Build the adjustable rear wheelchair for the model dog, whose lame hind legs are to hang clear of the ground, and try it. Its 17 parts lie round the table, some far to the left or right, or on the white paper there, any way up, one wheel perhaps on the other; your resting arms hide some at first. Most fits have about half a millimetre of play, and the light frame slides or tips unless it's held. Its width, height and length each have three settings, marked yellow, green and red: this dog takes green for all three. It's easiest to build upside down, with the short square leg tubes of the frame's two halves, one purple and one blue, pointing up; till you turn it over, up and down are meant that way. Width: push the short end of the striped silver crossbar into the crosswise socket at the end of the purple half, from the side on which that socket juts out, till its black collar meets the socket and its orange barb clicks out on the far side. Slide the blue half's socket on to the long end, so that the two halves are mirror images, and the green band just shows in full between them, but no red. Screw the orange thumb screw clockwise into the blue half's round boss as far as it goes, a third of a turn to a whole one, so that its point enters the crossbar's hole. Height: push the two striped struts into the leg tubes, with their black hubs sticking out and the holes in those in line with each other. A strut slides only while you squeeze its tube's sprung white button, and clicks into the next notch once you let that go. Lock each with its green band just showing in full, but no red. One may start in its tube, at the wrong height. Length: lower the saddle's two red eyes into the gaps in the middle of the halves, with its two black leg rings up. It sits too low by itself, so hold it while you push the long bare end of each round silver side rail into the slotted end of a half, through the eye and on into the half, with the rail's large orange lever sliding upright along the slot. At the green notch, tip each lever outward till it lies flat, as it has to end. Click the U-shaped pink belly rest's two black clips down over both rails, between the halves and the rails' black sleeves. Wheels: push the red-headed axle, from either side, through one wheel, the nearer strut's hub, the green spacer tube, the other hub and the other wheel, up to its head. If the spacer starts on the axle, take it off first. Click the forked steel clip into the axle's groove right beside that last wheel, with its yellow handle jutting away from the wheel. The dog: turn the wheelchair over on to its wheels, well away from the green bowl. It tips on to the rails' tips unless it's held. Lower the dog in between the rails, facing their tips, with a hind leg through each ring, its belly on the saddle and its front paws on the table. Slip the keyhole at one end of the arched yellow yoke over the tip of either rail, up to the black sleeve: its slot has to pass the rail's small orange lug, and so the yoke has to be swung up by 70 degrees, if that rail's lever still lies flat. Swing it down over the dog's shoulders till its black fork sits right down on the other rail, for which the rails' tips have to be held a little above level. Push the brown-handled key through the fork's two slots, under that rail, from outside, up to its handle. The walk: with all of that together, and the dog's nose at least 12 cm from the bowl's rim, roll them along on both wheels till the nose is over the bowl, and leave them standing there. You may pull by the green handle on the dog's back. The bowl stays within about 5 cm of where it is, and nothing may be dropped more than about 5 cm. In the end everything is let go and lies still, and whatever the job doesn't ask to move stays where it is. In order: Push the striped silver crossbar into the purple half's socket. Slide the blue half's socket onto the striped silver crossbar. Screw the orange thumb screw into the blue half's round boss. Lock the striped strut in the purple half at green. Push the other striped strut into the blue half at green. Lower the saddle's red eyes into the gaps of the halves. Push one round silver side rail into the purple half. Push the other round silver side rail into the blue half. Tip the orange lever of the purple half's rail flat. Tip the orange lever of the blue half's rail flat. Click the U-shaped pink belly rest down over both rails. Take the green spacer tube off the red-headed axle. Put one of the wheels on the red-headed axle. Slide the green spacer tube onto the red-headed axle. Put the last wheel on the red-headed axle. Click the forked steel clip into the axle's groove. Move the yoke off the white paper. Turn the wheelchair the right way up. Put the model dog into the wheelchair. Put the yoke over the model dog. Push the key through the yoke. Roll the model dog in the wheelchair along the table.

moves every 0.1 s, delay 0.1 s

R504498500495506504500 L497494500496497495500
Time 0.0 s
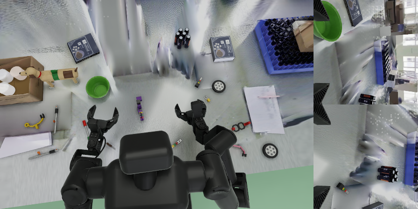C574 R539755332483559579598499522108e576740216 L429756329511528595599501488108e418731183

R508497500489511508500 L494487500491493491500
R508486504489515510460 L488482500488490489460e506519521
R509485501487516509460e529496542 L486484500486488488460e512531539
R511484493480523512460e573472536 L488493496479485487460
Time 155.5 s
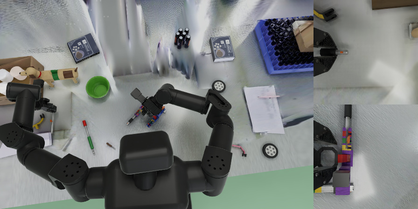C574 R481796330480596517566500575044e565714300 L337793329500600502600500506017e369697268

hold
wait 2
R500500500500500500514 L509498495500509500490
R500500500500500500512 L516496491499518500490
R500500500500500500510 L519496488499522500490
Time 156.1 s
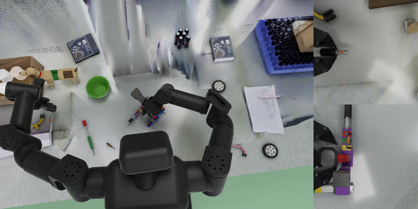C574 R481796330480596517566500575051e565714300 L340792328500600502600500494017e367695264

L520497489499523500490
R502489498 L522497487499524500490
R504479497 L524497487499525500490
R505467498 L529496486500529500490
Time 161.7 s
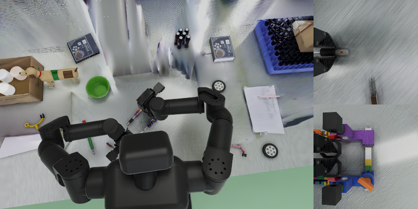C574 R486795326499600501576502435011e562708304 L458804277500600500426500567017e383718272

R502501500
R501499500500501500490
R501498501499502499490
R501498501
hold
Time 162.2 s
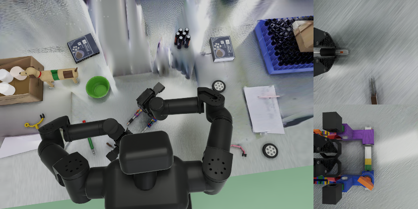C574 R486794326500600500575501434011e561708304 L458804277500600500426500567017e383718272

hold
hold
hold
hold
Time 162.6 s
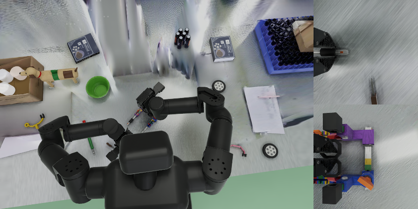C574 R486794326500600500575500433011e561708304 L458804277500600500426500567017e383718272

hold
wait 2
R499499500499500499490
hold
hold
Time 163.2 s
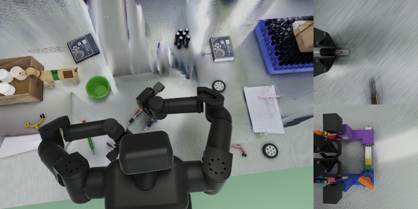C574 R486794326501600500574499433011e561707304 L458804277500600500426500567017e383718272

hold
hold
L504500501500499500490
L507500501500498499490
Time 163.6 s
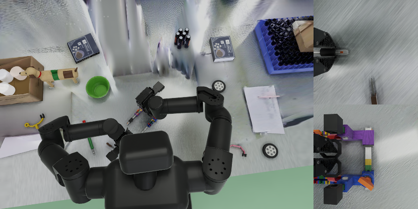C574 R486794326501600500574499433011e560707304 L459804277501600500425501566017e384718273

L504501501
hold
hold
L501500504
L503500506
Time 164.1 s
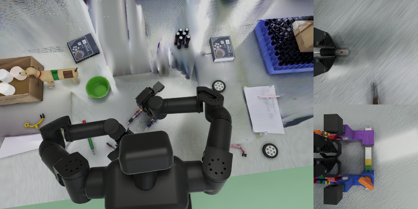C574 R486794326501600500575499433011e560707304 L460805277501600500425501566017e384719273

L503500505
L503499507
L504499507
L503499506
